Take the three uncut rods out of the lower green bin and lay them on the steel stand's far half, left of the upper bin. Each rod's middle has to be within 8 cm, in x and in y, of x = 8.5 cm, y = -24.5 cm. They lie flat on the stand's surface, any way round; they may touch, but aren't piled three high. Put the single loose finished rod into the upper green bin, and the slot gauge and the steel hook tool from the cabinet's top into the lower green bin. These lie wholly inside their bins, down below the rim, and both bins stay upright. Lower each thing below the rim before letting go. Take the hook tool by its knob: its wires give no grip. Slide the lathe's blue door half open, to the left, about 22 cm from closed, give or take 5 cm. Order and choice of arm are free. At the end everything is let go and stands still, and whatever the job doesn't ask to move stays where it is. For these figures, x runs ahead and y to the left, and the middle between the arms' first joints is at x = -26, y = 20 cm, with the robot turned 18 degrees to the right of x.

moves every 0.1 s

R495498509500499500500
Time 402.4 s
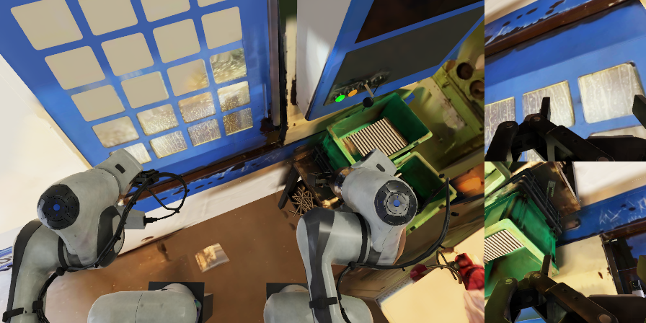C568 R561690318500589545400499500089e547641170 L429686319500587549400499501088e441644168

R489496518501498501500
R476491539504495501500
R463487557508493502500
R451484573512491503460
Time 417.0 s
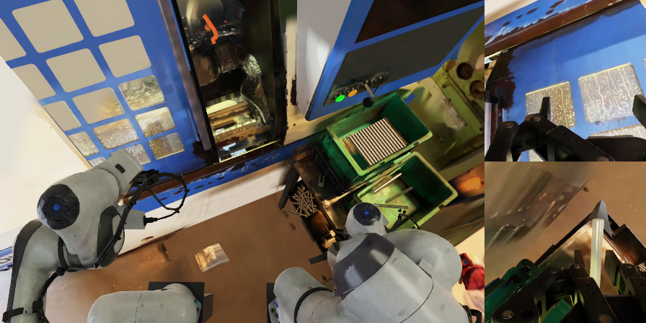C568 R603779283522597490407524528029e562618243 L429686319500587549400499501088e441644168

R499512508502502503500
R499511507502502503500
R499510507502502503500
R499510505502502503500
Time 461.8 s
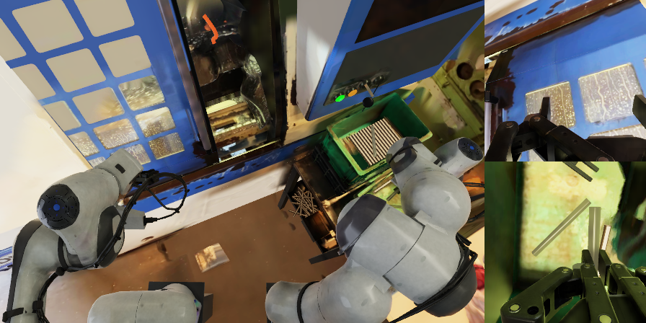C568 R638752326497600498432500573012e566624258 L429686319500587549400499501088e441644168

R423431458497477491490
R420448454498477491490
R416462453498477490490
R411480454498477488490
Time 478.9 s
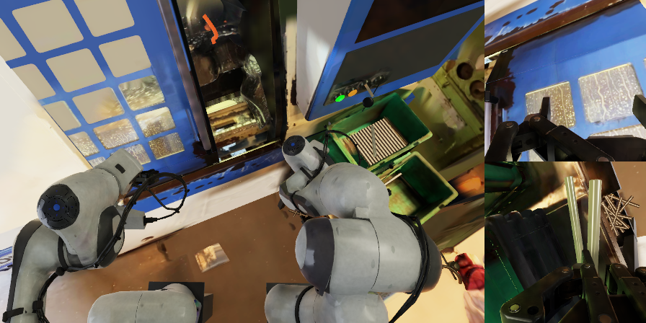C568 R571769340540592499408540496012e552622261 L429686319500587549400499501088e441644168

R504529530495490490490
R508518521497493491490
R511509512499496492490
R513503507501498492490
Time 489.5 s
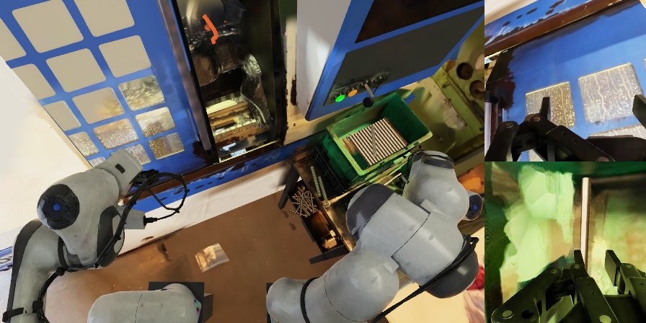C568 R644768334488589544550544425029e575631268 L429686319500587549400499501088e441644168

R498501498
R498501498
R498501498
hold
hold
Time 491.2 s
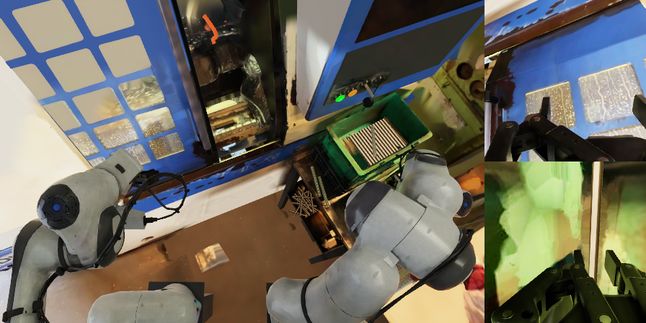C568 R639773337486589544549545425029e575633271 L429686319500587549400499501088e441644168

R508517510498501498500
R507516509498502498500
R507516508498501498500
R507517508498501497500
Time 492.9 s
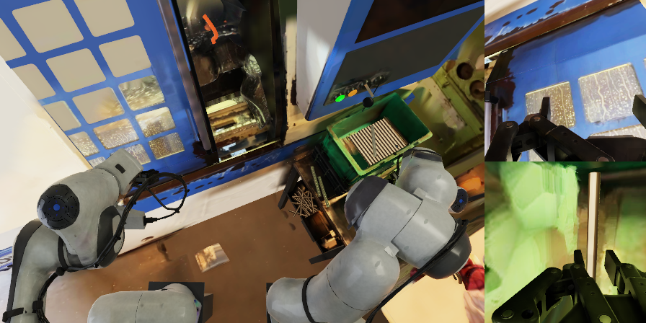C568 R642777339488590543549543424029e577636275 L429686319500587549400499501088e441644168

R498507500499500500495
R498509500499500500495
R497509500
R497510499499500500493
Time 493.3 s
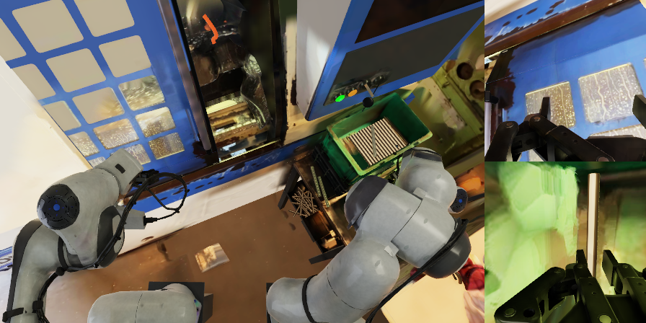C568 R642778340489590543549543424023e577636275 L429686319500587549400499501088e441644168

R497511499499500500493
R497512499499499500493
R496511499
R496511498499498501484
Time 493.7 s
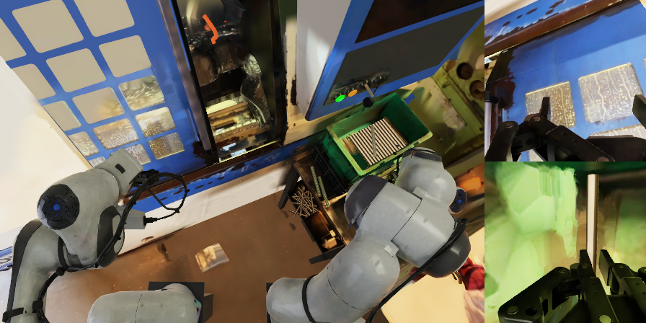C568 R642778340489590543548543424016e577637275 L429686319500587549400499501088e441644168

R496511498499498501484
R496511498499498501484
R496511498499499501489
R496511498499499501489
R496511498499499501489
R496511498
R496511498
R496511498
R496511498
R496511498
R496511498
R497497493499497499490
R498484487500496498490
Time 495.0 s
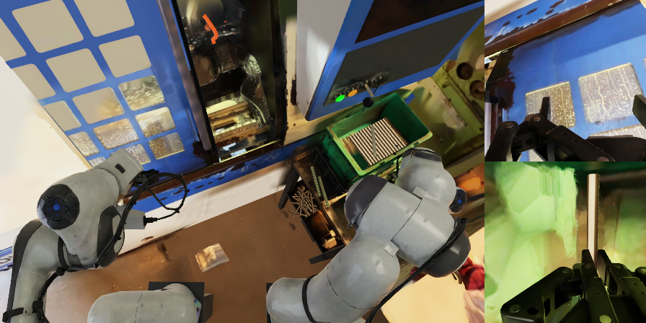C568 R642778340489590543548543424011e577637275 L429686319500587549400499501088e441644168

R494468475499487493490
R491453463499478488490
R484440454499471484490
R477433451499467483490
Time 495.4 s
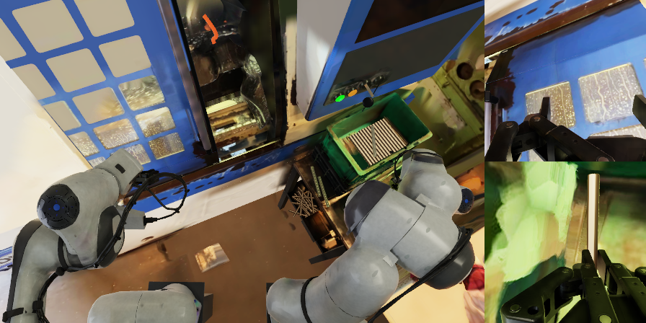C568 R644773334492592539565535432012e575633271 L429686319500587549400499501088e441644168

R470434451499464483490
R466438452499462484490
R465444454499461484490
R465449455499461484490
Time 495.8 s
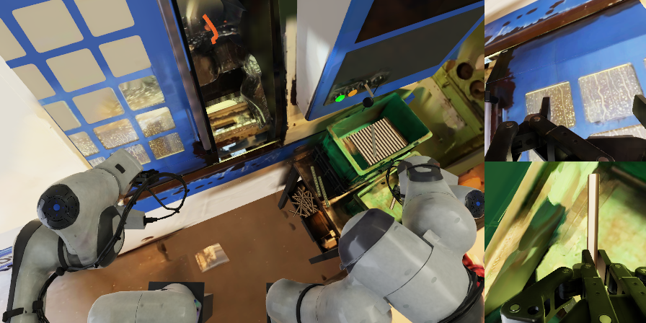C568 R640757323495594534590519460012e567622254 L429686319500587549400499501088e441644168

R464455458500461484490
R462459461500461484490
R460463464499460484490
R459466466499460484490
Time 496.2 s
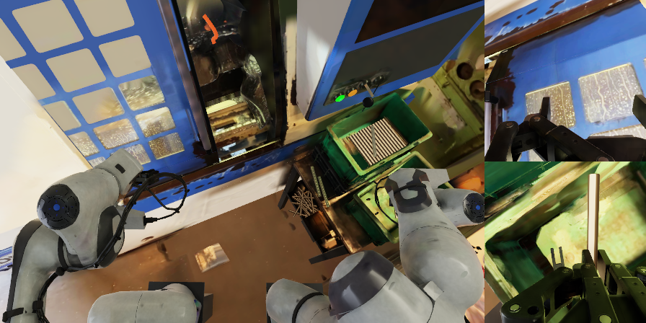C568 R631745314498596529600501503012e558617234 L429686319500587549400499501088e441644168

R457469470498459485490
R454472474498458485490
R451476479496458485490
R449480483495458485490
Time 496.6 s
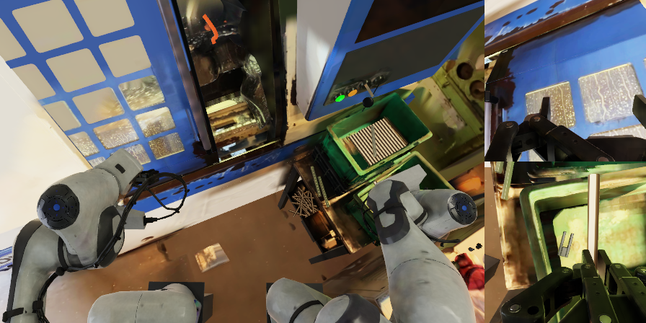C568 R622739310501596527591488539012e551616221 L429686319500587549400499501088e441644168

R448484487493459485490
R449487490492459485490
R449491494491459485490
R449493497491458486490
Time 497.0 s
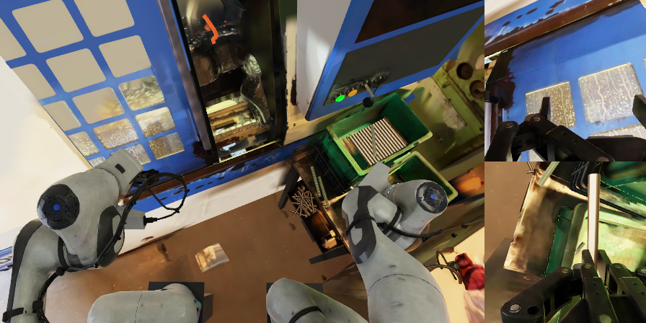C568 R607736311507598521561480577011e544618212 L429686319500587549400499501088e441644168

R448497501490458486490
R448500503489457486490
R451504504489458486490
R454507504488458486490
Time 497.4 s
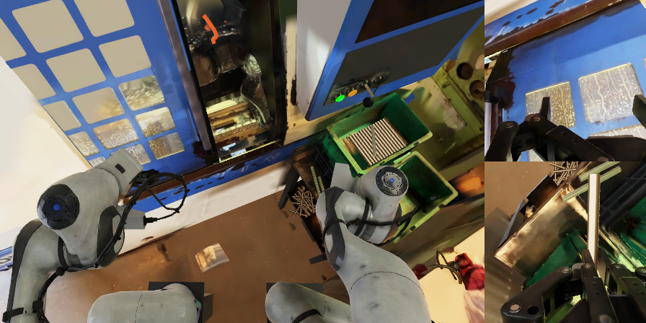C568 R591737316512598515520482596011e543618210 L429686319500587549400499501088e441644168

R459511505488458486490
R464515506488459486490
R469521508488460487490
R474525511488460487490
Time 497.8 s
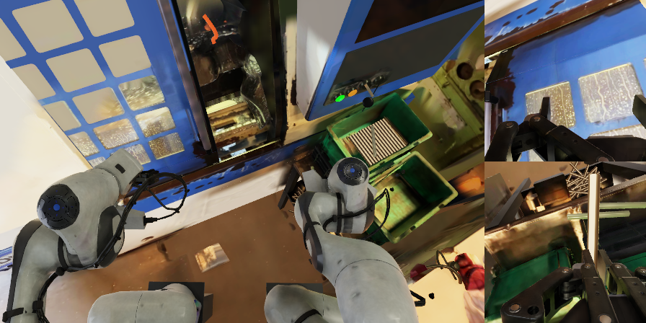C568 R580740319518598512483491598011e543617212 L429686319500587549400499501088e441644168

R478530516487459487490
R480532520487458487490
R484533526486458487490
R487534530485458488490
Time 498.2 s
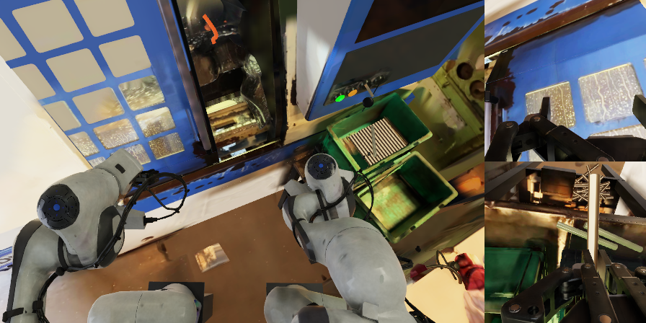C568 R570750325526596510440508579011e546616228 L429686319500587549400499501088e441644168

R490534535484458489490
R493533538483457489490
R496532541483457490490
R499532543482458491490
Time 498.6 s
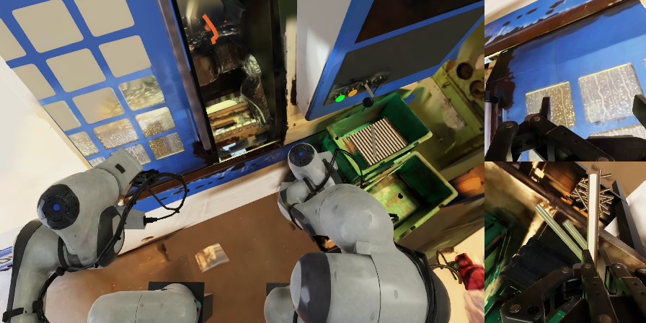C568 R566761336530595508414524544011e548618248 L429686319500587549400499501088e441644168

R503530540483461491490
R506528538484465491490
R509524531486471492490
R511520525488475492490
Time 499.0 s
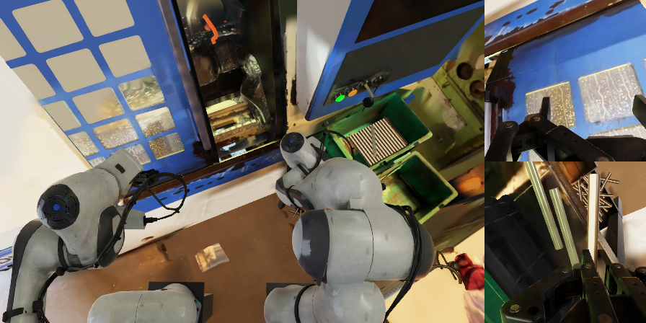C568 R564771347532595505406532509011e551624265 L429686319500587549400499501088e441644168

R513515519490481493490
R515512513492485493490
R515507508495489494490
R516505505496492494490
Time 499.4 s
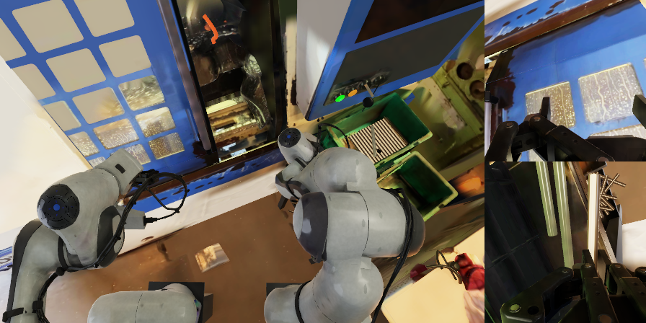C568 R564776352533594503406533495011e552628273 L429686319500587549400499501088e441644168

R516502501497494495490
R516500499498496495490
R516497498499497495490
R516495498499498495490
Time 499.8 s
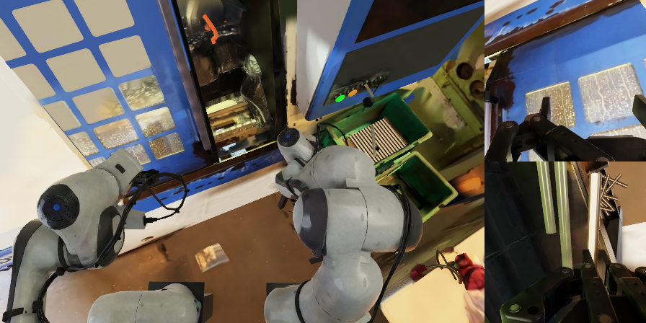C568 R564779353534594503406534491011e553630275 L429686319500587549400499501088e441644168

R516495497499498495490
R516495497499498495490
R516495497499498495490
R513495497499499496490
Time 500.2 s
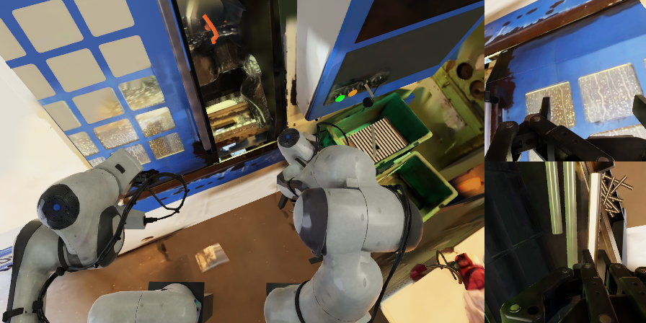C568 R567778353536593503407536489011e553630275 L429686319500587549400499501088e441644168

R509495498
R504496499
R501496499
R500497499
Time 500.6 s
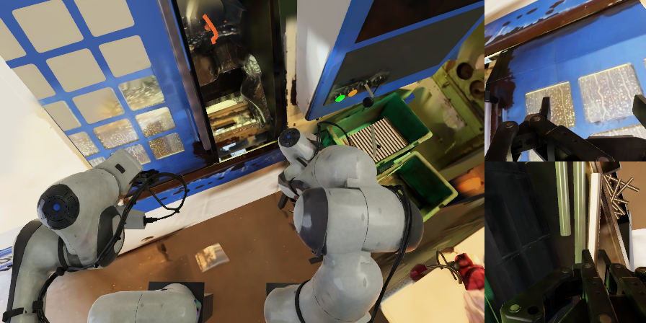C568 R568778353537593503408538488011e553630275 L429686319500587549400499501088e441644168

R499497499
R499497499
R499497499
R499497499
R499498498
R499498498
R499499498
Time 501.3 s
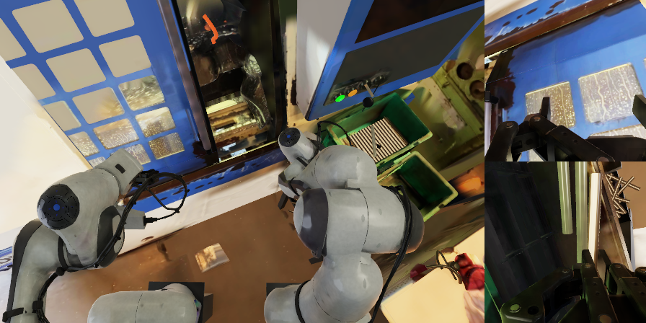C568 R569777353538593503408538489011e553629275 L429686319500587549400499501088e441644168

R498500497
R498501497
R498501497
R499500498
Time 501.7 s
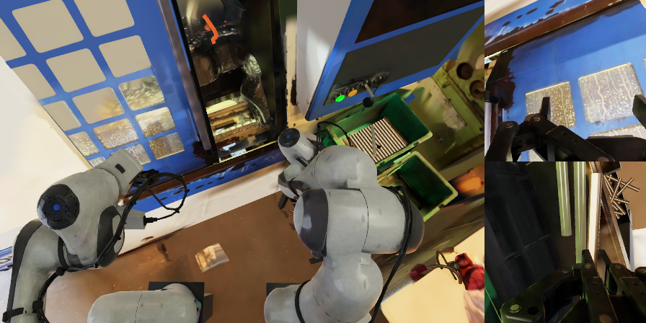C568 R568777352538593503408538489011e553629275 L429686319500587549400499501088e441644168

hold
hold
hold
R500500501500500501514
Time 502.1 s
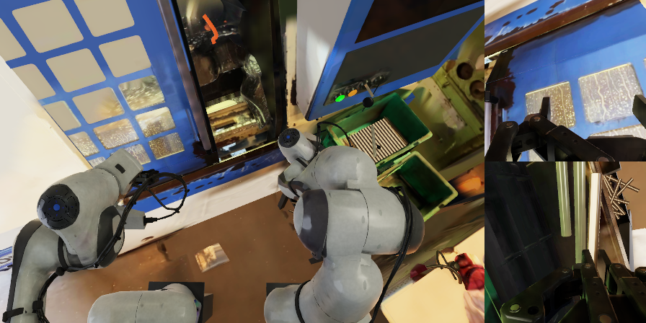C568 R568777352538593503408538489011e553629274 L429686319500587549400499501088e441644168

R500500501500500501510
R500500501500500501510
hold
hold
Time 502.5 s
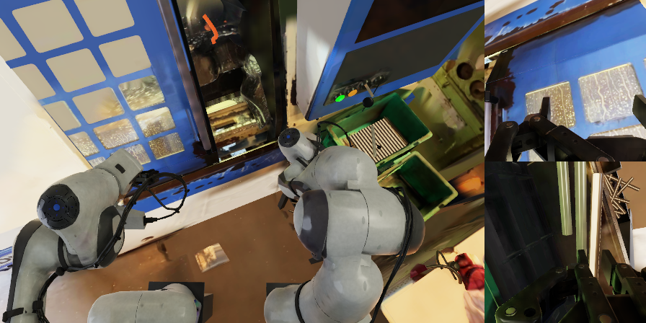C568 R568777353538593503408538489021e553629274 L429686319500587549400499501088e441644168

R500502499
R499502499
R499502500
R498502500
R499502500
R499502500
hold
